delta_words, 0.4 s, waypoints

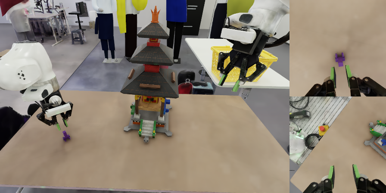R 278 262 447, -29 93 -24, -64 0 77, 42. L -343 499 487, 9 99 -10, -72 0 -70, 26. Camera 577, 1 57 82, 100 -2 0

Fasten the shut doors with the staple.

R right 0 close 1 L right 2 down 42 near 5 tipaway 0 open 1
